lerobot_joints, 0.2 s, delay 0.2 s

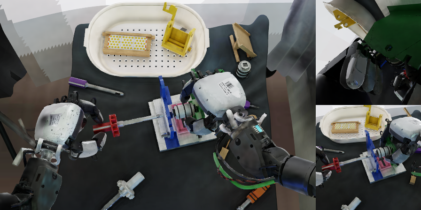R joints -36 -66 53 39 42 -88, 440 -10 81, 0 66 -75, -92 -29 -26, 31, tips 14 102 80, 16 45 85, 20 76 14, 36 76 4, 53 77 -6. L joints 63 -48 35 -45 -70 61, 381 181 82, 33 -88 -35, 94 29 17, 18, tips 43 -92 60, 38 -47 63, 22 -65 6, 36 -66 -10, 51 -64 -22. Camera 148 15 843, 36 5 -93, 8 -100 -2
{"right_j1.pos": -36.5, "right_j2.pos": -66.4, "right_j3.pos": 53.3, "right_j4.pos": 39.4, "right_j5.pos": 41.8, "right_j6.pos": -88.4, "right_grip.pos": 34, "right_thumb_x.pos": 14.4, "right_thumb_y.pos": 102.2, "right_thumb_z.pos": 80.4, "right_index_x.pos": 16.3, "right_index_y.pos": 44.8, "right_index_z.pos": 85.5, "right_middle_x.pos": 20.0, "right_middle_y.pos": 76.1, "right_middle_z.pos": 13.7, "right_ring_x.pos": 35.9, "right_ring_y.pos": 76.3, "right_ring_z.pos": 4.1, "right_little_x.pos": 52.8, "right_little_y.pos": 76.7, "right_little_z.pos": -5.9, "left_j1.pos": 63.4, "left_j2.pos": -48.2, "left_j3.pos": 35.1, "left_j4.pos": -45.3, "left_j5.pos": -70.2, "left_j6.pos": 61.4, "left_grip.pos": 18, "left_thumb_x.pos": 43.0, "left_thumb_y.pos": -91.7, "left_thumb_z.pos": 59.8, "left_index_x.pos": 37.9, "left_index_y.pos": -47.2, "left_index_z.pos": 62.6, "left_middle_x.pos": 22.1, "left_middle_y.pos": -65.3, "left_middle_z.pos": 5.9, "left_ring_x.pos": 36.0, "left_ring_y.pos": -66.0, "left_ring_z.pos": -10.0, "left_little_x.pos": 51.0, "left_little_y.pos": -64.3, "left_little_z.pos": -22.3}

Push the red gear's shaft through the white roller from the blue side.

{"right_j1.pos": -36.5, "right_j2.pos": -66.4, "right_j3.pos": 53.3, "right_j4.pos": 39.4, "right_j5.pos": 41.8, "right_j6.pos": -88.4, "right_grip.pos": 27, "right_thumb_x.pos": 14.4, "right_thumb_y.pos": 102.3, "right_thumb_z.pos": 80.4, "right_index_x.pos": 16.3, "right_index_y.pos": 44.7, "right_index_z.pos": 85.5, "right_middle_x.pos": 20.0, "right_middle_y.pos": 76.1, "right_middle_z.pos": 13.7, "right_ring_x.pos": 35.9, "right_ring_y.pos": 76.3, "right_ring_z.pos": 4.1, "right_little_x.pos": 52.8, "right_little_y.pos": 76.7, "right_little_z.pos": -5.9, "left_j1.pos": 61.8, "left_j2.pos": -49.5, "left_j3.pos": 35.1, "left_j4.pos": -46.2, "left_j5.pos": -69.9, "left_j6.pos": 62.6, "left_grip.pos": 0, "left_thumb_x.pos": 43.0, "left_thumb_y.pos": -91.7, "left_thumb_z.pos": 59.8, "left_index_x.pos": 37.9, "left_index_y.pos": -47.3, "left_index_z.pos": 62.6, "left_middle_x.pos": 22.1, "left_middle_y.pos": -65.3, "left_middle_z.pos": 5.9, "left_ring_x.pos": 36.0, "left_ring_y.pos": -66.0, "left_ring_z.pos": -10.0, "left_little_x.pos": 51.0, "left_little_y.pos": -64.3, "left_little_z.pos": -22.3}
